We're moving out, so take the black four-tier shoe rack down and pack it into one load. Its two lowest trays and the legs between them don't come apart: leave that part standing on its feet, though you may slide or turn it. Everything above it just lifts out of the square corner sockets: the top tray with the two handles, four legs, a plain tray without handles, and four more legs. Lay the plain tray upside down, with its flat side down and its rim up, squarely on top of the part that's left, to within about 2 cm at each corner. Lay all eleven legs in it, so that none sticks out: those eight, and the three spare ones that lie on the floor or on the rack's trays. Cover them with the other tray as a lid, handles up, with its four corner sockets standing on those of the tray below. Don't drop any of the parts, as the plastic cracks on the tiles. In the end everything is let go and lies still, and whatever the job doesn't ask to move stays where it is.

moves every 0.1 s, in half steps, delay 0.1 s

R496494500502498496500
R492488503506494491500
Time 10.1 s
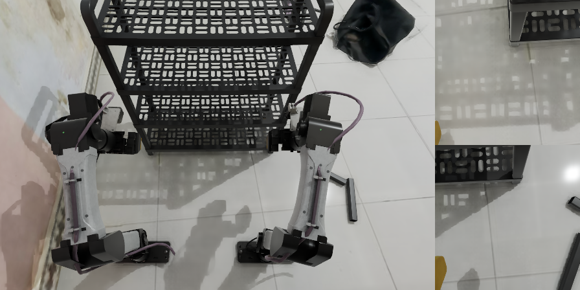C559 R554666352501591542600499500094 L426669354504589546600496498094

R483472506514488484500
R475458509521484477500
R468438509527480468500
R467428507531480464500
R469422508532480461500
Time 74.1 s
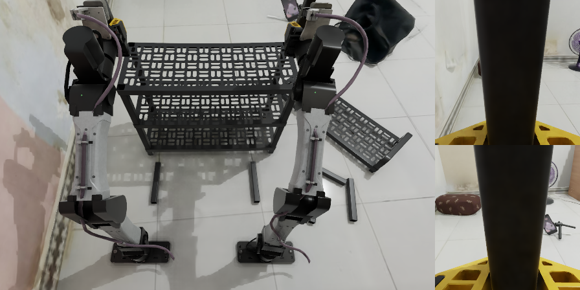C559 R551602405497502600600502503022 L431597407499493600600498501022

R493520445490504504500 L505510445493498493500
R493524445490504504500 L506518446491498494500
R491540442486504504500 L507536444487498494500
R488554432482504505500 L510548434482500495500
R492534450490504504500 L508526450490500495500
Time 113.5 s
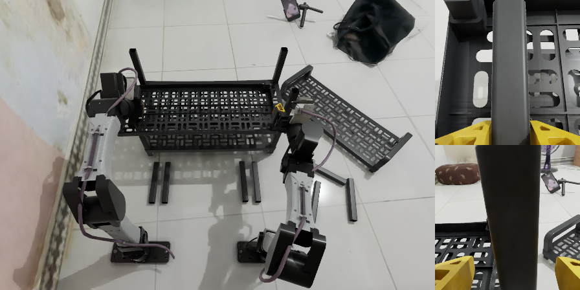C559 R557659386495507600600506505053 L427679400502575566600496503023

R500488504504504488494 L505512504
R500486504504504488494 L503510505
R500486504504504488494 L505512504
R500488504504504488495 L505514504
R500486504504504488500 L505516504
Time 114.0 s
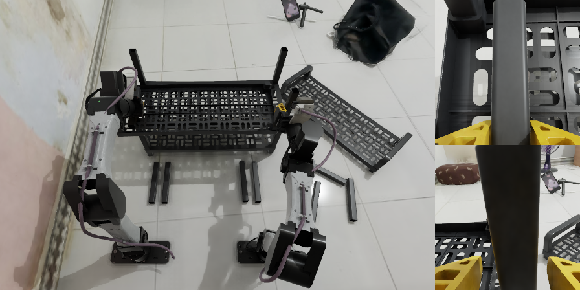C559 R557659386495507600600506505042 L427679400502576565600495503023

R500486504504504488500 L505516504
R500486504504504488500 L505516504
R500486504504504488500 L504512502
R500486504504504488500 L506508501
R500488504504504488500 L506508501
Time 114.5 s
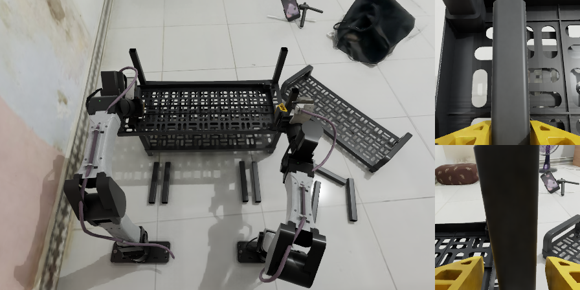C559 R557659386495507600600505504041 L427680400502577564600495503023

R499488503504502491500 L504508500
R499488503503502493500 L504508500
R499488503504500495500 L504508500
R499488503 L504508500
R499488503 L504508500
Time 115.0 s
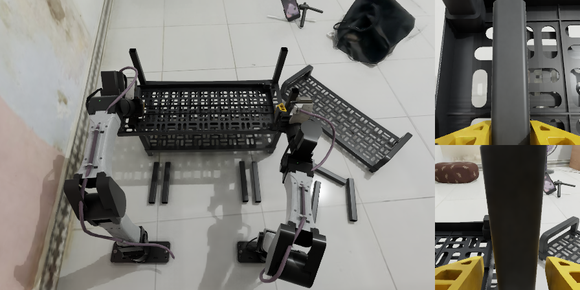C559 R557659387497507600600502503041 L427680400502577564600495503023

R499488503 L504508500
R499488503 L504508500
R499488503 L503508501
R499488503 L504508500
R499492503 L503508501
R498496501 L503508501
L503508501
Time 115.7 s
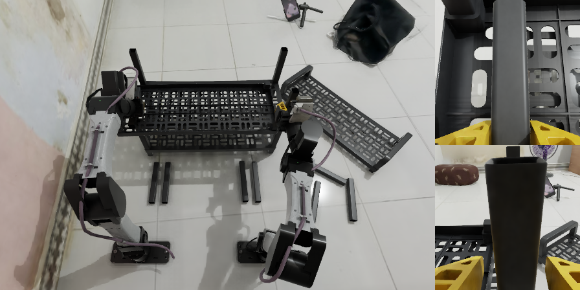C559 R557658387497505600600501503041 L427680400502577564600496503023

L503508501
L503508501
R498502501500500500495 L503508501500500500514
R498502501500500500495 L503508501500500500508
R498502501500500500494 L502506499
R499502503500500500494 L498502497
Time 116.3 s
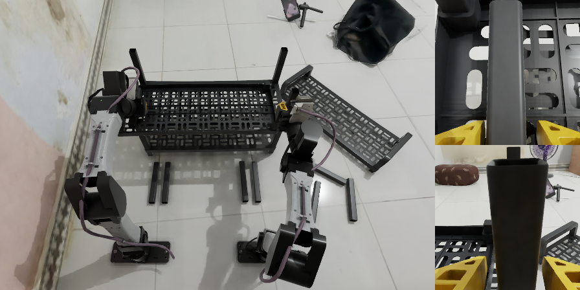C559 R557658387497505600600501503036 L428681401502577564600495503032

R499502503500500500494 L498502497
R501504502498500501494 L498504497
R500502500498500501494 L498502497
R500502500500500500494 L498504497
R500502500500500500494 L498504497
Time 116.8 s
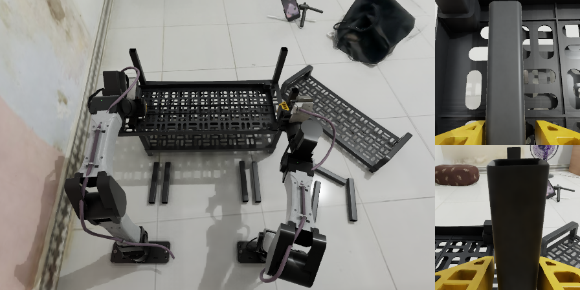C559 R557658387497505600600500503025 L428681401502577564600495503031

R500502500498500501494 L498504497
R500502500498500501494 L498504497
R500502500498500501495 L498504497
R500502500498500501495 L498502497
R499490498501500502507 L497484495
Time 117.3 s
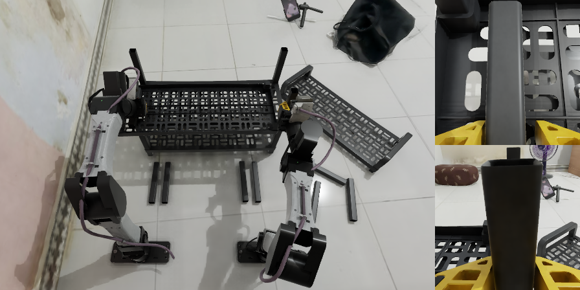C559 R557658387497505600600500503022 L428681401502577564600495503031

R498480494504500500500 L498468494
R497458488509500499500 L498452489
R494436483515498498500 L497436495
R491416475521498496500 L497424495508500502500
R491408470523498495500 L496420490508500502500
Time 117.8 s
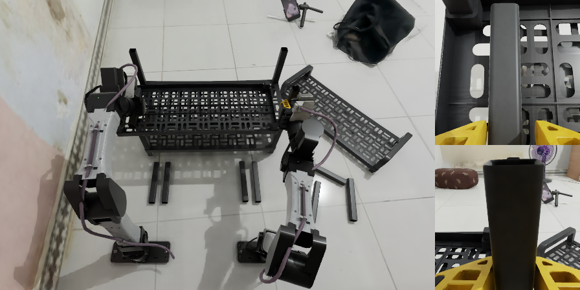C559 R557653386497501600600499503022 L428676398502578562600495503031

R491416470518500495500 L496418490517500501505
R493422474513502499500 L496418493524500501505
R489434483504504502500 L497438499531500500510
R490440492496506505500 L499446503538498500508
R493454507486508509500 L500462504537498498511
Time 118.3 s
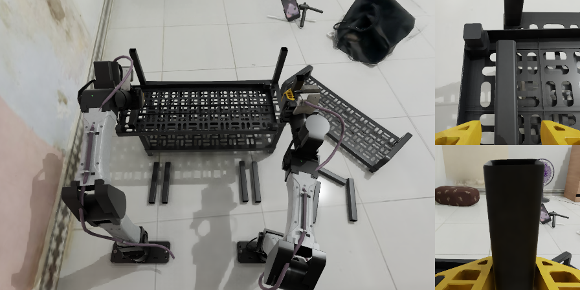C559 R555638383497494600600496503022 L428665400501570571600496502040

R496464517480508510500 L498476511534498497508
R496478527474506512500 L501482521534498497510
R490490530471506514500 L502484522534500497507
R482492528470502512500 L504482526533500496508
R477492527470500512500 L506482527531500497506
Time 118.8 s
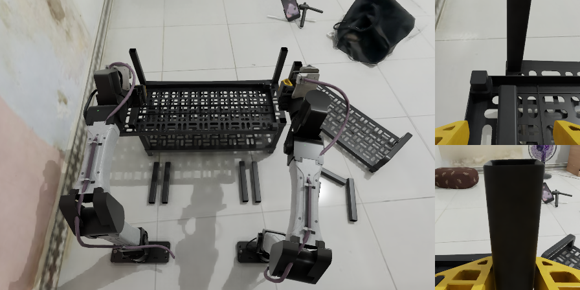C559 R552633387498513599600502501022 L427661407500548588600495503057

R473496529469498510500 L508490531531502497505
R469502529468496509500 L507500533529502498500
R464510530467496504500 L506514536524502501500
R463514528467494500500 L506528543520502502500
R465522527466496495500 L505536549517502504500
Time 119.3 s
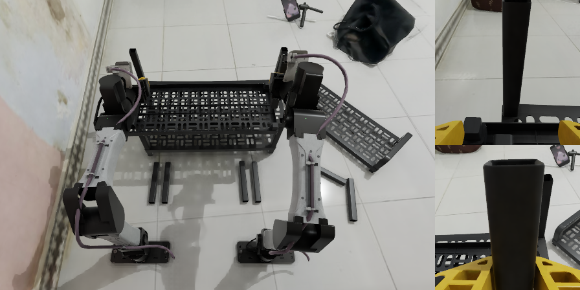C559 R544633393493538592600507505022 L428656416500523597600495501062

R468526525467496493500 L503536550515502505500
R474534519466498491500 L500508557515500505500
R479538516466500488500 L499484565516500506500
R490528511477502491500 L499474550513500506500
R495532508479504490500 L498464549513500506500
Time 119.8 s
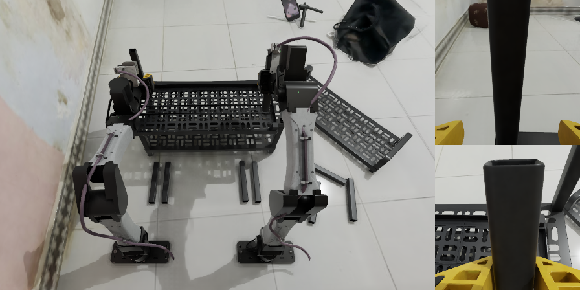C559 R537640396492561579600504507022 L429662428501513599600495499062

R497542499475506490500 L497464552510500505500
R498558497473508491500 L498468549508498505500
R501574497474508493500 L499480539505498504500
R506568491483508496500 L498480523505500504500
R506564487490506499500 L497478514505500504500
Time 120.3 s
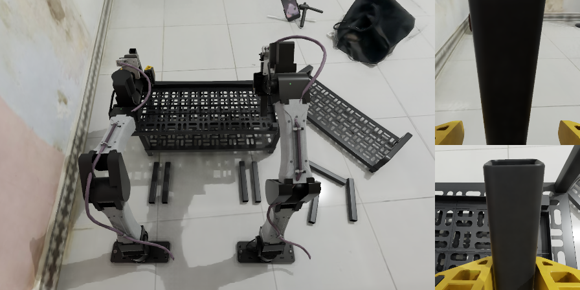C559 R535648397497572569600499506022 L429660436501510600600496499062

R505554485 L498478508
R504544481 L497476507
R504546491 L492476503505500504495
R504556502 L489474498505498504495
R502570515493504500500 L489476498503498505494
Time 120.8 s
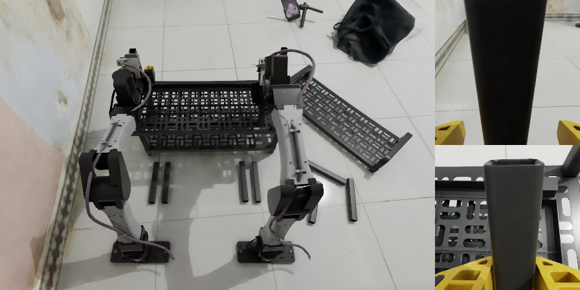C559 R535659398498572569600499505022 L429660436501510599600496499060

R502578522491504501500 L491476496503498505494
R502594522487504501500 L491476496505500504494
R502608522482504502500 L491476496505498504494
R502620518479502501500 L492476498502500503494
R503626512479502501500 L493476497502500503494
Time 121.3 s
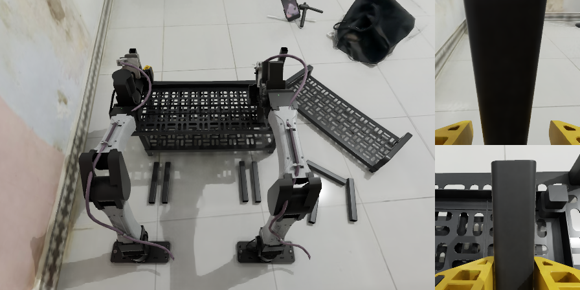C559 R535666405498569572600498504022 L429660436501510599600496499049

R504620502479502501500 L493474497505500504494
R504610495481502500500 L493470497505500504495
R505592492482502502500 L493472497505500504500
R505580490484502501500 L493470497505500504500
R504568488484502501500 L493470497505500504500
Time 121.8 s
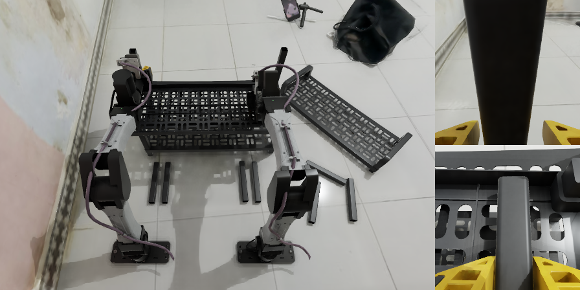C559 R535677408498570571600498504022 L429661436501511599600496499041

R505568485481502500500 L493470497505500504500
R505568482479502501500 L493470497505500504500
R505568482479502501500 L493470497505500504500
R505554482481502500500 L496470498507500503500
R506544484482502502500 L496472498507500503500
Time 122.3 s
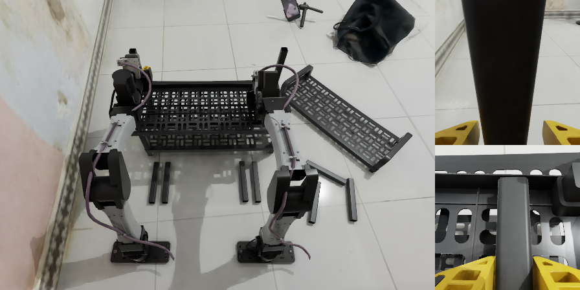C559 R535677408498569572600499504022 L429661436501511599600497499041

R506538484484502501500 L496476498
R506528487487502501500 L496478498
R506524487488502503500 L496478498
R507520489488502503500 L496478498
R505514490489502502500 L498478497
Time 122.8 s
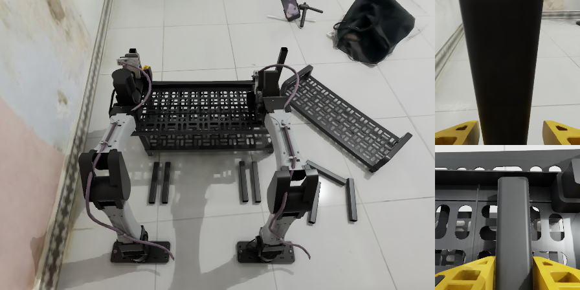C559 R535677407498571571600498504022 L429660436501511599600497499041

R503510493492502503500 L496478498
R502510496495502503500 L496480498
R503512498495502503500 L496480498
R503512498495502503500 L496482498
R503512498495502503500 L496484498
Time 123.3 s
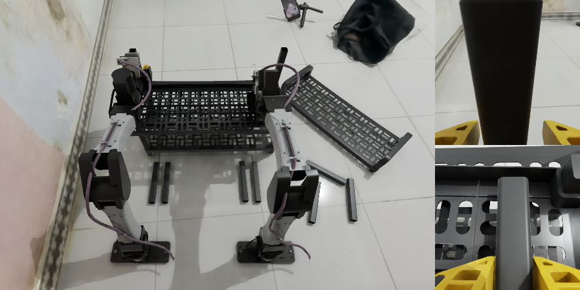C559 R535677406498572569600498504022 L429660436501510599600498499041

R503512498495502503500 L496484498
R503512498495502503500 L496484498
R503510498 L496484498
R503510498 L496484498
R503510498 L498484497
R503510498 L496486498
R503510498 L496488498
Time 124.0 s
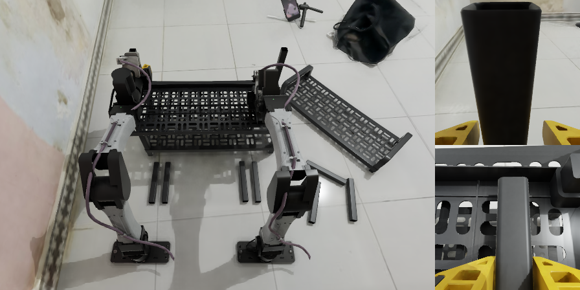C559 R535677406498572569600499504022 L429659437501510600600498499041

R503510498 L498488497
R503510498 L496490498
R503510498 L496490498
R503510498 L498490497
R503510498 L498490497
R503510498 L496492498
R503510498 L498490497
R503510498 L498492497
R503510498 L498492497
R502510499 L498492497
R502510499 L498492497
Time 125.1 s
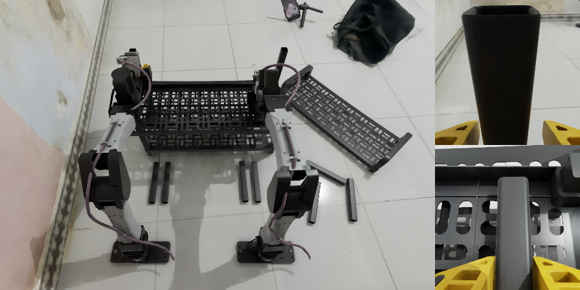C559 R535677406497572569600500504022 L429659437501510600600498499041

R502508499 L498492497
R502510499497500499514 L498492497502500499495
R502510499497500499508 L498492497502500499495
L498492497502500499494
L496494498502500499494
L496494498502500499494
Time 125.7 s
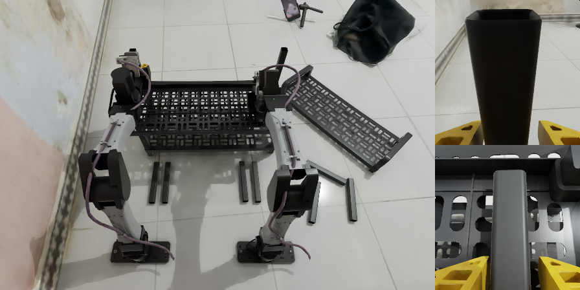C559 R535679406498574568600500503031 L428658436501509600600498499034

L499496498500500500494
L501496497500500500494
L502496499500500500494
L502496499500500500494
L502498499500500500494
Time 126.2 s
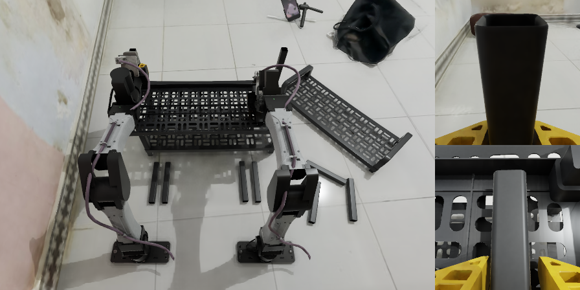C559 R535679406498574568600500503031 L428658436500509600600498500023

L502498499500500500494
L502498499500500500495
L502498499500500500495
R498484497 L502490499503500501507
R498468494 L503484498
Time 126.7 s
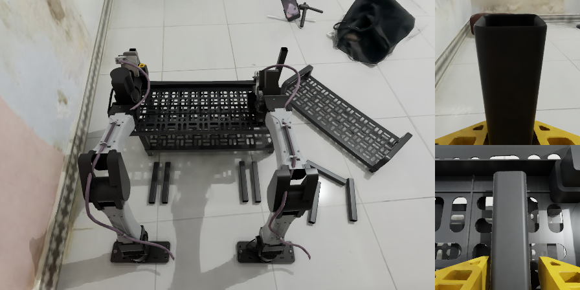C559 R535679406498573568600500503031 L428658436500509600600498500023

R498448489 L504452491510500501500
R500428488 L505420482517500501500
R501408490512500500500 L505404478520500502500
R501402487513500501500 L506400475522502500500
R505402485518500503504 L508414471514500500500
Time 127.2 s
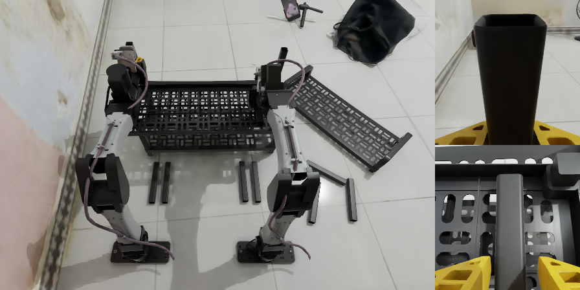C559 R536672403498575566600500503031 L428646434500501600600498500023

R509398487527502502500 L508430469509498499500
R518422491533502503511 L513442456500496500500
R528436496538504504509 L517448449493494500500
R539458499535504504513 L519458440485494498500
R541474509533502503509 L524466437480496498500
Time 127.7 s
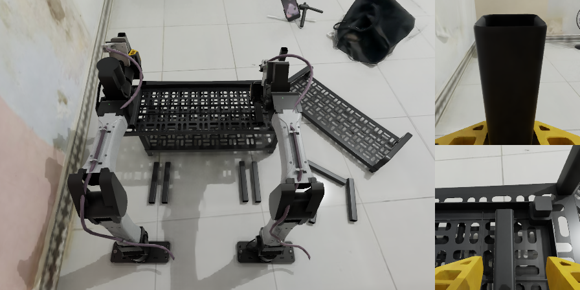C559 R538660404498562578600501501044 L428634425498501600600498502023

R543482520533500500512 L525484439476498499500
R544482522535498499508 L524498444472498501500
R544486524532496498508 L525510451469500500500
R542492525531494500500 L528516454469502500500
R538504533528492499500 L527518457468502499500
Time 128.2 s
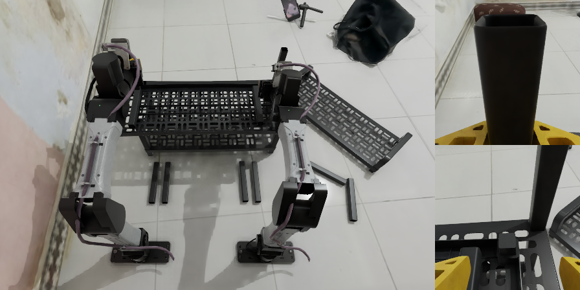C559 R548660412500541591600502499061 L433633411498524597600498502023

R535522540525492498500 L527520457468502499500
R527532547521492499500 L527524464467502497500
R522538550517494501500 L525532472465500496500
R514510560517494501500 L523536481465500496500
R509482566519496500500 L522546493463498498500
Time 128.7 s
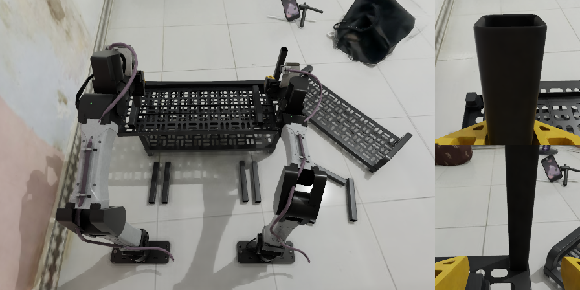C559 R555662422498520598600501502062 L437637399501547588600498500023

R505470553514498500500 L516548506470498498500
R503458553513498499500 L514550510470496498500
R498456556512498500500 L512552504467496497500
R496466553510500501500 L513562506467496497500
R495480541 L512570511470496498500
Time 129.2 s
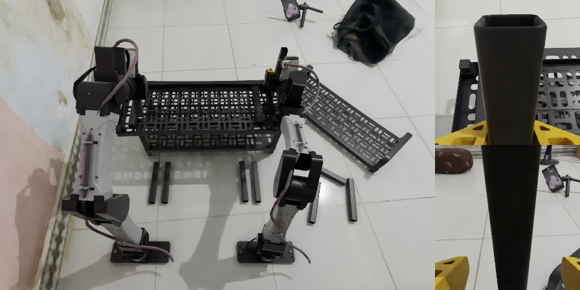C559 R557663433497515599600500503062 L439643394501564577600497501023

R495480522 L511578510477498498500
R492472514 L510580505485498498500
R494468509 L508590505487498499500
R495470508 L508588502490498499500
R492468503506500501495 L508580509492498498500
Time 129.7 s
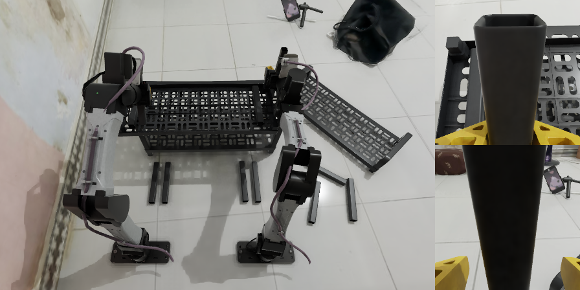C559 R557664436497515599600500503062 L439654394501570571600497502023

R492464498506500501495 L507580515490500499500
R492464498506500501494 L507590529487500499500
R493464500506500501494 L506598539486500500500
R493464500506500501494 L506604539486500500500
R493462500506500501494 L506622539481500500500
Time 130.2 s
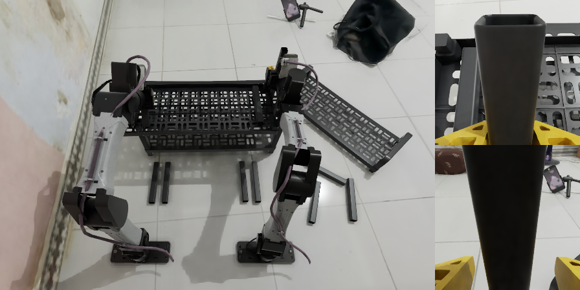C559 R557664436497516599600500503053 L439662399501567574600496502023

R493462500507500500494 L504640533476500499500
R493460500507500500494 L504650526474500500500
R493460500507500500494 L507648515471500499500
R493460500507500500495 L505640508471500499500
R493460500507500500500 L505618504476500499500
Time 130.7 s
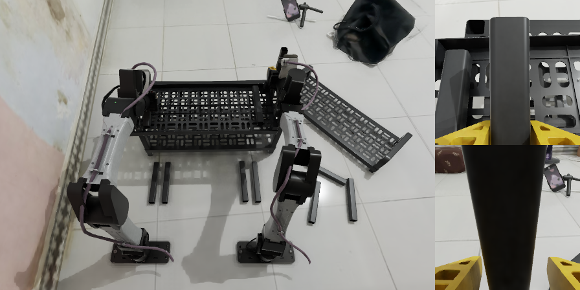C559 R557664436497516599600500503042 L440673404501567574600497502023

R493460500507500500500 L506602501478500500500
R494462499507500500500 L504590500478500500500
R496470498506500501500 L503584498480500498500
R501480497 L504578500481500500500
R501484497 L504578500481500500500
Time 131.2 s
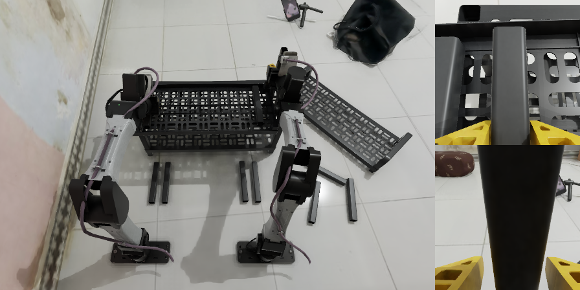C559 R556661437496514599600500504041 L440677405501568573600497502023

R501482497 L503564498481500500500
R501484497 L504556500483500499500
R501484497 L504548500483500499500
R502484496 L504542500485500498500
R501484497 L503532505487500499500
R501484497 L503524508490500499500
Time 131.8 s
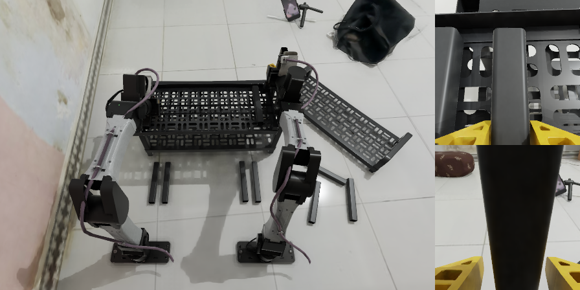C559 R556661437496514599600500504041 L440679404501570571600497502023

R501484497 L504518510492500498500
R501484497 L504522510492500498500
R501484497 L504528510492500498500
R501486497 L504534510490500499500
R501490497 L503536508490500499500
